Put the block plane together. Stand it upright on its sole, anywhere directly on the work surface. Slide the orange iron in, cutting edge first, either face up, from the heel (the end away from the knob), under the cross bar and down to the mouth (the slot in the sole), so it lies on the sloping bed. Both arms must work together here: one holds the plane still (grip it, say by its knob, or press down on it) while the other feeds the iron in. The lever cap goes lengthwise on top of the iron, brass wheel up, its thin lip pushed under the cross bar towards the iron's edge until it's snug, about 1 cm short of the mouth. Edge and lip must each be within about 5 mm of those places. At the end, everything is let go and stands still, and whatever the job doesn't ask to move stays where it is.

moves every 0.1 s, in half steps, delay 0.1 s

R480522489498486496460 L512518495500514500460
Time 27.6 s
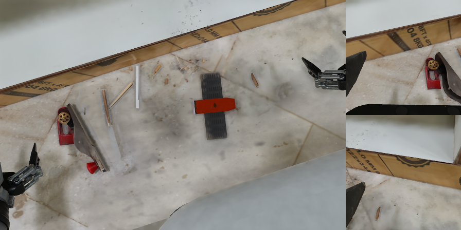C580 R576741330455556569584500555102e639653206 L420742280495558581600500506102e451660141

R463544480496472492460 L527538489500528500460
R457556478494468492462 L527552481498532500464
R459556478494468492481 L529554481498532500483
R477534487498482494493 L515534489500518500494
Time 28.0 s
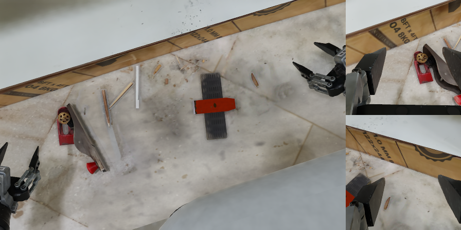C580 R569749326446561558572497569059e642655213 L425749278511557581599500486060e444659143

R477534489498482494500 L515534489500518500500
R463546480496472492500 L527540487500528500500
R477532489496482496500 L513532489498518500500
R477534489496482496500 L515532489498518500500
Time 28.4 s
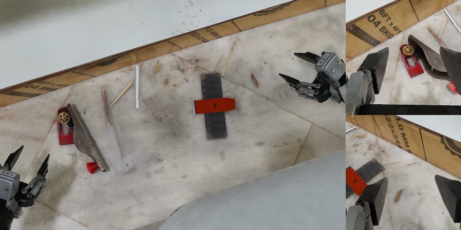C580 R563756323441564549560495580055e644657221 L430755276523557579596500471057e438660146

R465548478496472492500 L529540487500530498500
R477530489498482494500 L512532491500520500500
R477532489496482494500 L510534490498518500500
R465548480496472492500 L527540487500528500500
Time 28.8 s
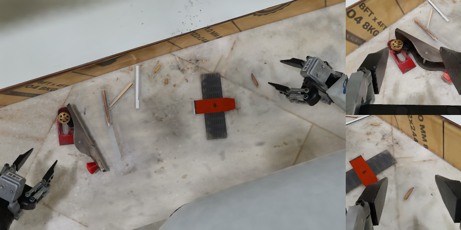C580 R557764320437568537547495588055e644661229 L434762274537557574590500456057e432663152

R459554482496468492500 L525548485500532500500
R459554480494470492500 L527552483500532500500
R478532491496482494500 L512532491500518500500
R477532489498482494500 L512530491498518500500
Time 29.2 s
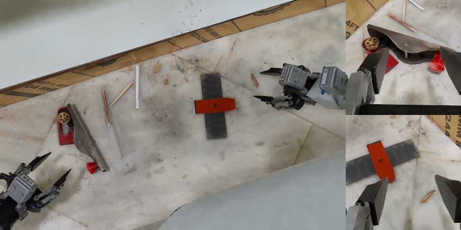C580 R549774316435572522527496596055e641667239 L440770272552556565578500438057e427668160

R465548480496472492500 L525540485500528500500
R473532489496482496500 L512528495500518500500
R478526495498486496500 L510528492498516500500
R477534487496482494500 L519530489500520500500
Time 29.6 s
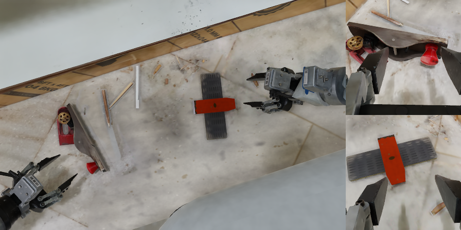C580 R544780313435575512514497599055e638672245 L443775270559556558570500428057e425671165

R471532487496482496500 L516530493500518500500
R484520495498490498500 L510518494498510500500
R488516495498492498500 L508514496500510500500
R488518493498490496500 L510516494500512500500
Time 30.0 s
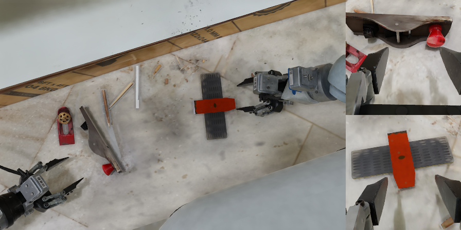C580 R539786310437577503502498600055e634676250 L446780268566556549560500420057e424675171

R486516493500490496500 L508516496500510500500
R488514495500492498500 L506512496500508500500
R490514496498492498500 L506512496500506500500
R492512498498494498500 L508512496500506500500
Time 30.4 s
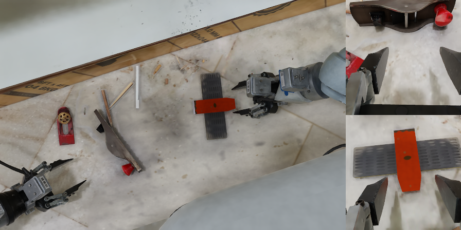C580 R537789309438579499496499600055e632678252 L448782267569556545554500416057e423677175

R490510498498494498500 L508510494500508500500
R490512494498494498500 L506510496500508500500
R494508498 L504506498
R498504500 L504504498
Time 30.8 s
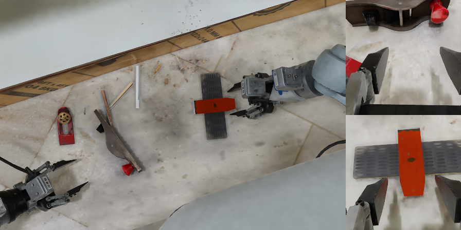C580 R535791308440580495491500600055e629680255 L449784267571556542550501413057e423679177

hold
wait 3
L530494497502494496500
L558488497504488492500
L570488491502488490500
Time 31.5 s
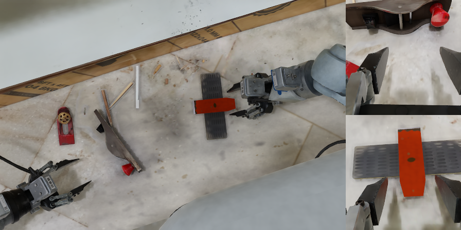C580 R535791308440580495491500600055e629681255 L453784267571555544552501415057e425679176

L542490494502492494500
L530496499504494496500
L530504499504494496500
L534506496502494496500
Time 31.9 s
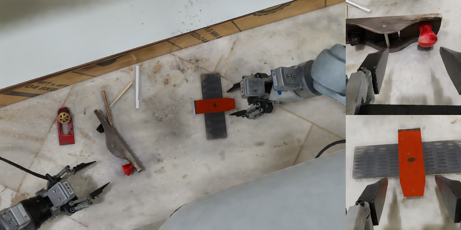C580 R535791308440580495491500600055e629681255 L462783266571550550557501418057e429679171

L526506495500494496500
L522504497
L516504499500496498500
L514502497
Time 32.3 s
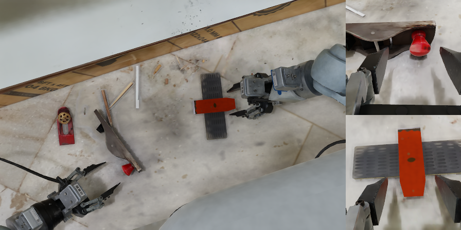C580 R535791308440580495491500600055e629681255 L467784266570549552560500420057e433680169

L516502495502498498500
L516502497502496498500e520506495
L514506497
L506504498
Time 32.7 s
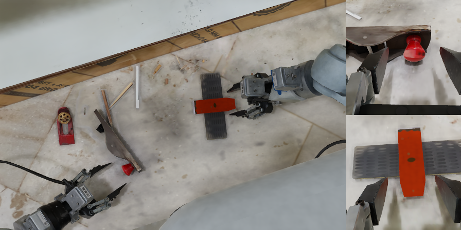C580 R535791308440580495491500600055e629681255 L471785265570547554561500421057e436681168

hold
hold
hold
hold
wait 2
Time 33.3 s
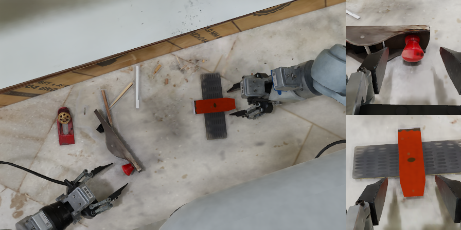C580 R535791308440580495491500600055e629681255 L471785265569547554562500421057e437681168

hold
R500504500500498500491 L502504500
R498508500500498500491 L504510502
R496508502502500500494 L504514504
R498506500 L504510506
R498506500 L504510504
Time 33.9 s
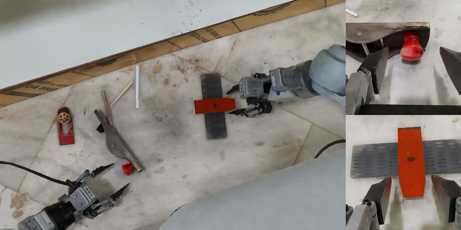C580 R534793308440580495490500600047e628681255 L472787266569547554562500421057e437682169

R498510500 L504512504
R496510500 L504514506
R498506504 L504510506
R498506504 L504510504
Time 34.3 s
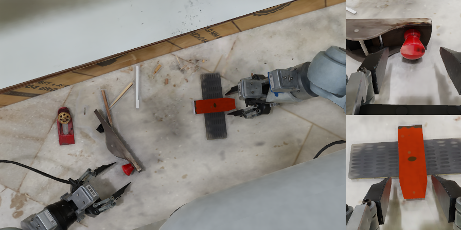C580 R534794308440580494490500600047e627682255 L472789266569547554562500421057e438684170

R498508502500498502500 L506512504
R498510500 L506514506
R502508502 L504510504
R500506500 L506508506502500498490
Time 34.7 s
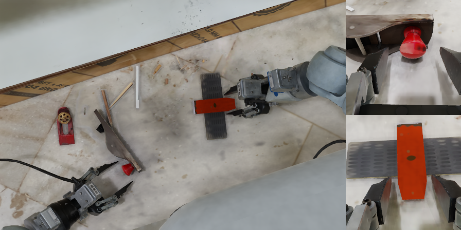C580 R534796308439579494490500599047e626683256 L473791267569547554562500421057e439685172

R500508500 L508508506502500498490
R500508500 L508506506500500500493
R500506502 L506506506
R500504504 L510506508
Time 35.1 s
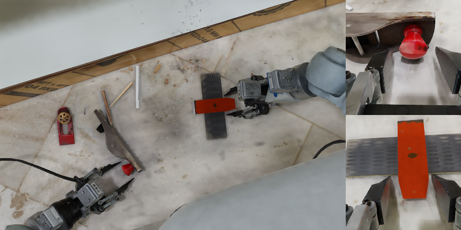C580 R534797308439579494489500599047e625684256 L474793268569547555562500422048e440687173

L508504508
R500504502 L504502504
R498504500
hold
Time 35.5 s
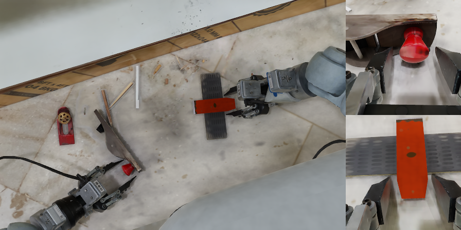C580 R534798308439579494489500599047e625684256 L476793269569547555562500422047e441687174

R500500500 L500500500
hold
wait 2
R500500500500500500460 L500500500500500500460
R500500500500500500460 L500500500500500500460
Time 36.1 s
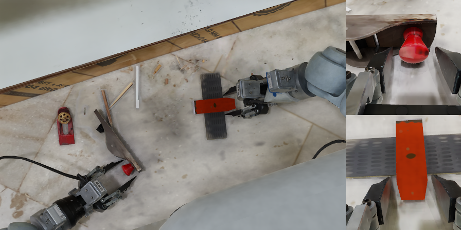C580 R533798308439579494490500599047e624684256 L476793269569547555562500422047e441687174

R502502500500500500464 L500500500500500500465
R502500500500500500467 L500500500500500500471
R502500500500500500467 L500500500500500500471
R500500500500500500467 L500500500500500500471
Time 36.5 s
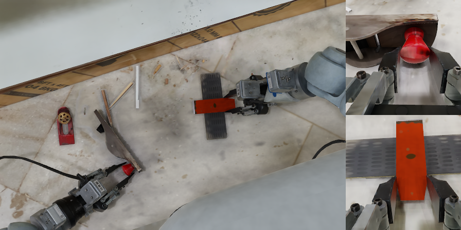C580 R533798308439579494489500599034e625684256 L476793269569547555562500422030e441687174

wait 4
R500480500 L504478502
R500462500 L506456504
R496448502 L508444506500502502490
R490446500 L508446510500504504490
R486454499502494500490 L504458510497510512490
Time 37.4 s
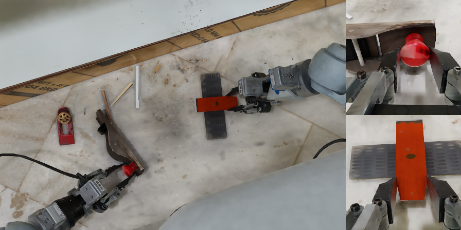C580 R534791309440580494490500599034e628681256 L476787269569549553562499421030e439684170

R482460499502490498490 L500472506493516518490
R478464503504486498490 L500476508491518520490
R474468507504484498490 L502480504489520521490
R470474507504482496490 L504482504491522524490
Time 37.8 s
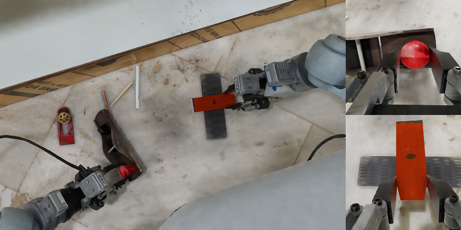C580 R531785309442581491483499598034e629680258 L475785268566563541553499415030e434680168

R468476508504482496490 L502482506491524524490
R464478506504480496490 L502484508491522524490
R462482506506478494490 L502486508493522526490
R460482506506478494490 L504486506495522526490
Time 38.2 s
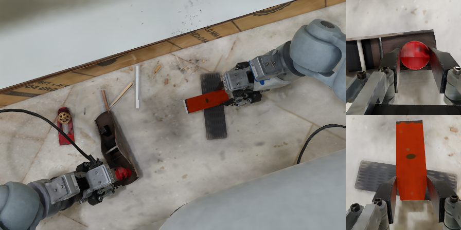C580 R526781310448584486469497595034e626681265 L473785266557579523539499408030e428678171

R460482506504478494490 L504484506495522526490
R462482506504478494490 L504486506495522526490
R462484508506478494490 L504488508497522526490
R464486506506478494490 L504490506499522526490
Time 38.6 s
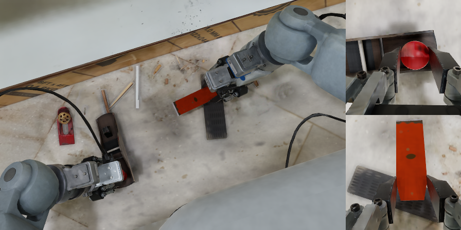C580 R519779311455587482454495589034e620683272 L472785265542590510524500403030e424679176

R464486506504478494490 L504490504499524526490
R466486506504478494490 L504492504499524526490
R466486506506478494490 L504492504499522528490
R466486506504476494490 L506494504501520528490
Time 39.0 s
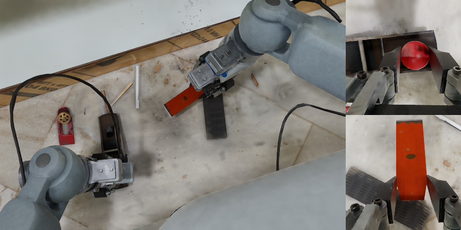C580 R513777312463590479441495580034e613684280 L470785264522598502508500400030e422681183

R464486506504476494490 L510494504501522526490
R465486510506478492490 L506496502503522526490
R466486504504478492490 L504496504505522526490
R466486506504478494490e459484554 L504498500505522526490
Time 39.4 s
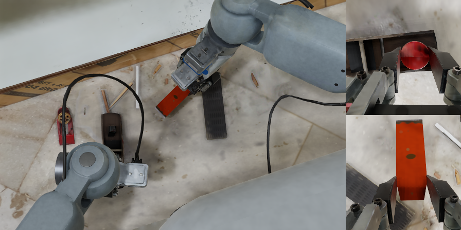C580 R506774314472593477428496569034e604685288 L468785263500600500493500400030e423684189

R468488508506478494490e461478556 L504498500505522526490
R469488511506478492490 L504500500505520526490
R466486504504476492490 L502502500507520526490e534520500
R466488504504478492490 L500504498509522526490e541520486
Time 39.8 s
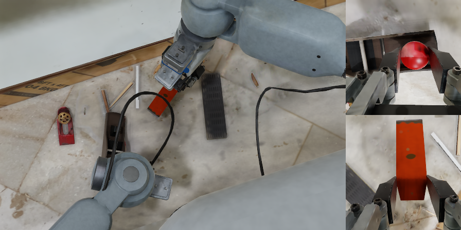C580 R500772315480595476418497557034e596682297 L467785263479598506477501403030e425687193

R468492504504480494490e454476546 L503506488509520526490
R470496497504482494490e458472546 L505510486505516522490
R474500497506482492490 L504510492505514518490e543514472
R471510479504486496490 L500510498505512514490e548510462
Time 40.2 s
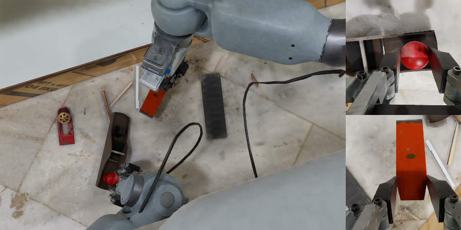C580 R494771315487596477411499546034e587679304 L467787262464592514465501406030e431690192

R471516469502490498490 L502514490502506508490
R478526459e473494511 L498514496
R480528457e477492513 L500510504e533504472
R488524467 L502508504e542504464
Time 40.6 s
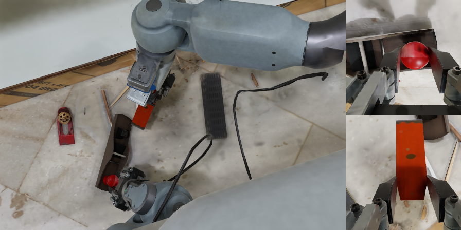C580 R488775308490597478408500540034e580679306 L466789262458589519459500409030e438692187

R491510482 L502506498
R491508482 L500506498
R491512482e490494508 L500506498e525500481
R491512476e488492509 L502504498e531500475
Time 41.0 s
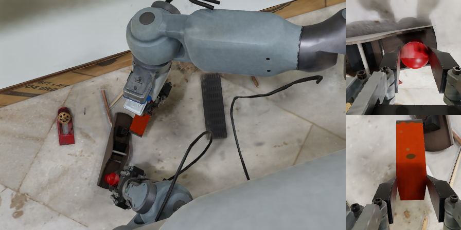C580 R486778304491597478408500540034e578679306 L466790262458589519459500409030e443692183

R495508486 L502504498
R492506490 L502504498
R493506488 L502504500
R495508484 L502504500e525500481
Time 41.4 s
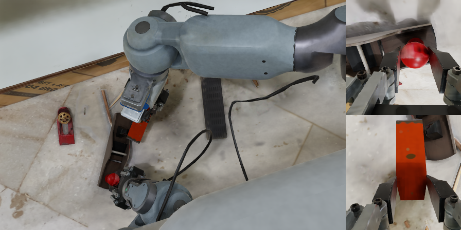C580 R485780302491597479408500539034e576678307 L466791262458589519459500409030e447693180

R495508484e490494506 L502504500e531500477
R495504488e490492510 L504504498
L504502500
L504502500
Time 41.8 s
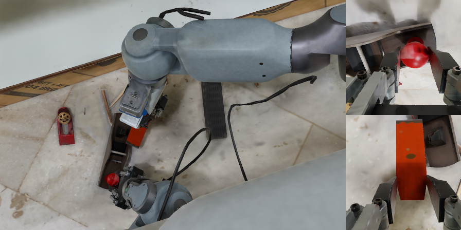C580 R484782299491597478408500539034e575678307 L466791262457588519459500409030e450693178

L504502500
L504502500
L504502500
L504502500
L504502500
L504502500
R498502496 L504506500498500496490
R496504494 L504510498494500494490
R496506492 L506512498492502492490
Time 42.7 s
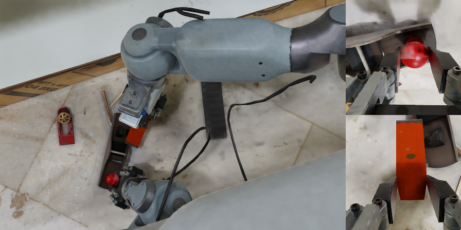C580 R483781299491597478408500539034e575678307 L466791262458589518460500409030e450693178

R498510492 L508512498490502492490e516504499
R500500500 L500500500500500500490
R500500500 L500500500500500500490
L506504492494502498490
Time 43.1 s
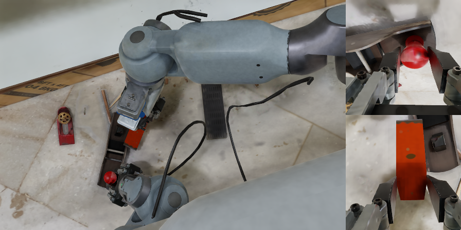C580 R483782298491597478408500539034e574678307 L465792263459590517460498409030e452693178

hold
hold
hold
R498500500 L500496500500504494490
R496500500 L500494500502508490490
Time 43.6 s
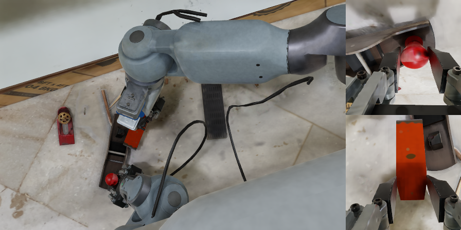C580 R483782298491597478408500539034e574678307 L465792262461591515458497409030e451692177

R496500502 L500494500501514486490
R496498502 L500496500499518482490e465476476
R496498502 L496496502499520482490e463476480
R494498502 L496496500497520482490
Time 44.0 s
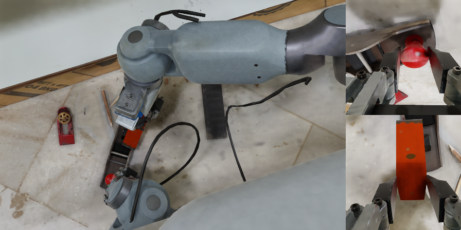C580 R482782298491597478408500539034e573678307 L466793261473595517448501415030e444689175

R494498504 L496496500495518484490
R494498504e491488512 L498498502495516486490
R498498504e493488512 L500496508500510492490
R500498506 L498494508
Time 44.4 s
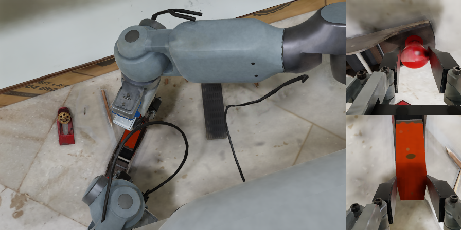C580 R481781298491597478408500539034e572677308 L465793260486598516438503421030e437685174

L502494506
L502496506
L502496506
L502496504
L502496504
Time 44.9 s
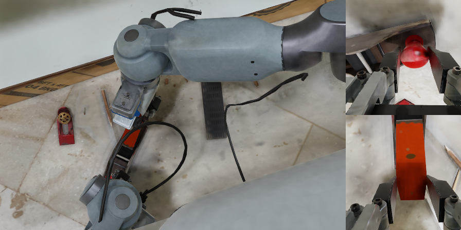C580 R481781299491597478408500539034e572677308 L465793260486598517437504422030e436685174

hold
hold
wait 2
R500502498 L498502500502498508490
R502504496498502500490 L498504500505498516490
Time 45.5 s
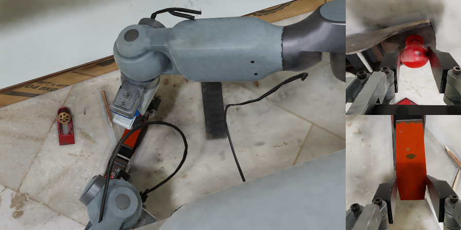C580 R481781299491597478408500539034e572677308 L465792261485597518438504422030e436685174

R502506494 L508508494502500508490
R500506494 L508510490
R500504496 L502510492
L502510494
